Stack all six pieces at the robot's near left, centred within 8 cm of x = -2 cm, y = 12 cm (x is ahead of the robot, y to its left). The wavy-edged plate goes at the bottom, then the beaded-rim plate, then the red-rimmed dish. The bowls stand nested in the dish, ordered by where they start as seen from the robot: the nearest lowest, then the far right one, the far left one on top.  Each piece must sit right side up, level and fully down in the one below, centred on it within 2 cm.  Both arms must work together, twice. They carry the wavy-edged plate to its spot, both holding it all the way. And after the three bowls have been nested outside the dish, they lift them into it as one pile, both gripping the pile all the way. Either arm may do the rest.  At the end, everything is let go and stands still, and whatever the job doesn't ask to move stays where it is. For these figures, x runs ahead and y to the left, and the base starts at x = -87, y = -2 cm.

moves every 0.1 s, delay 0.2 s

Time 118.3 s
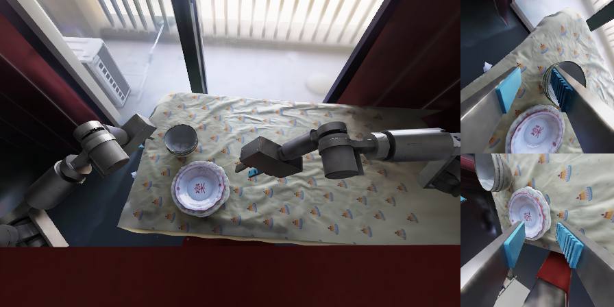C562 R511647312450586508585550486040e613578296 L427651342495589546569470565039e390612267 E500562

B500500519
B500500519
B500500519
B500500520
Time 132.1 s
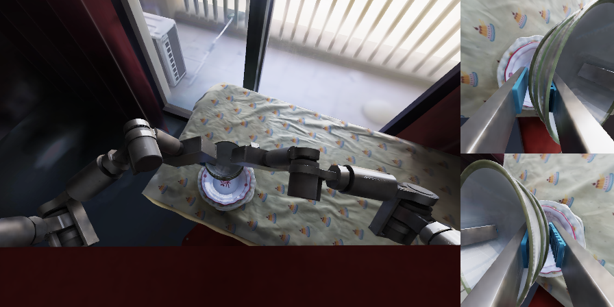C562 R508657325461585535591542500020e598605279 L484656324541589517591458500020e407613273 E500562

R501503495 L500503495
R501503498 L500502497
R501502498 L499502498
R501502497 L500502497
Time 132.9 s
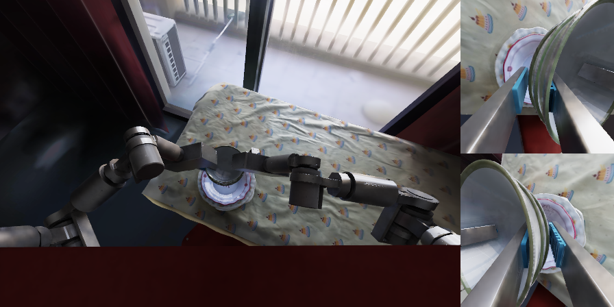C562 R508658322461585535591542500020e598607277 L484658320541590517591458500020e410616268 E500562

R501502496 L500502497
R501502497 L499502496
R501502497 L499502497
R501502497 L500503497
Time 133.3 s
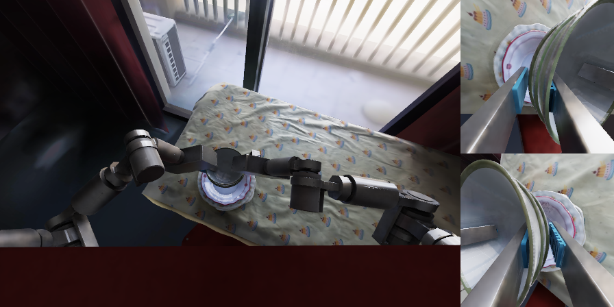C562 R508659320461585535591542500020e599607276 L484659319541589517591458500020e410617266 E500562

R502503497 L500502497e505504493
R502502497 L499502497e505504493
R501501499 L499502498
hold
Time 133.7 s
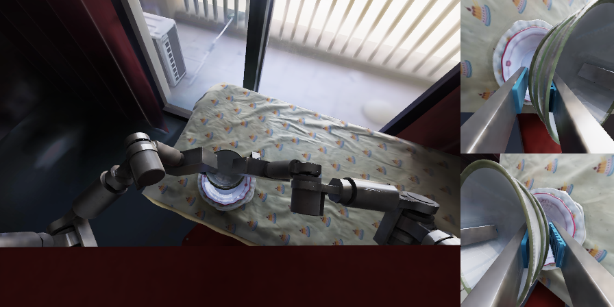C562 R508659319461585535591542500020e599608276 L484659317541589517591458500020e411618265 E500562

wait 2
R500507500 L499507501
R500513500 L499513501
R501513500 L498513500
R501513500 L499513500
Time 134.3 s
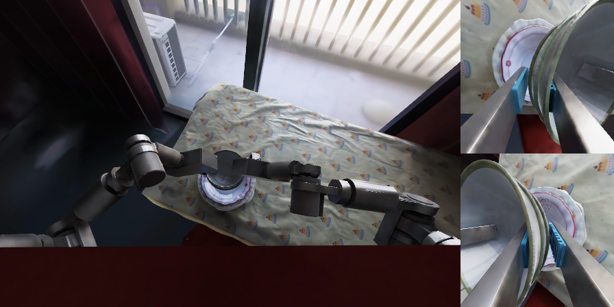C562 R508661319461585535591542500020e599608275 L484661317541589517591458500020e411618263 E500562

R500514500 L499514500
R501514500 L499514500
R501512500 L499512500
R500510500 L499510500
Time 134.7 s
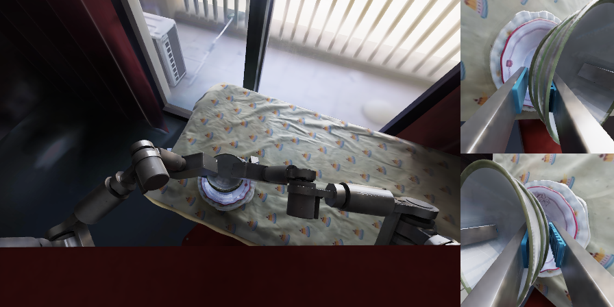C562 R508667319461585535591542500020e599610273 L484667317541589517591458500020e410619261 E500562

R501508500 L499508501
R501507500 L500507501e505502496
R501504500 L499504500e505502497
hold
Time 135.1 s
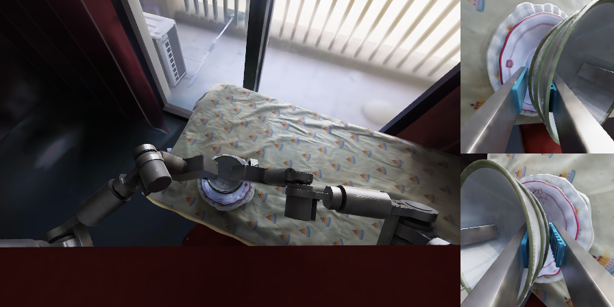C562 R508670319461585535591542500020e599610272 L484670317541589517591458500020e410620260 E500562

R501500501500500500514 L499500500500499501514
R501500501500500500508 L499500500500499501508
R500500500499501500509 L500500501500500500509
R499500500499500501506 L501500499499500500506
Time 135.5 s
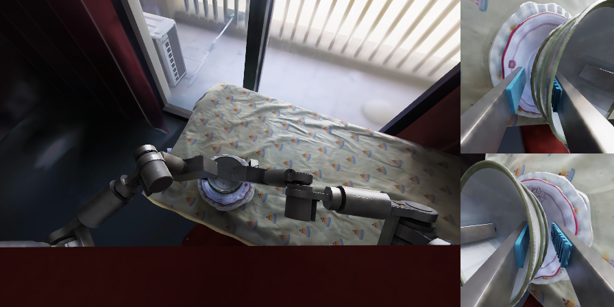C562 R509671319461585535591541501029e599611272 L483671318540590518591459500029e410620259 E500562

R503494501 L497494499
R506487500 L494488500
R507485500 L494485500
R507486500 L494485499
